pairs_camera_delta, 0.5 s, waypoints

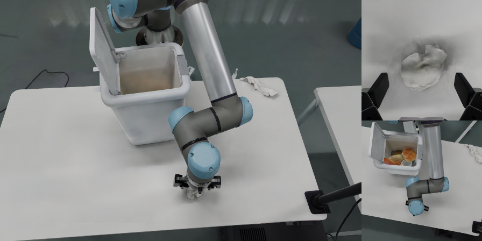R 52 228 826, -1 47 88, -100 -4 1, 87. Camera 864, 1 -47 -88

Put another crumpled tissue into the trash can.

position x=+0 y=+6 z=+13 rotation rx=+0.0 ry=+0.2 rz=+0.3 grip=-41
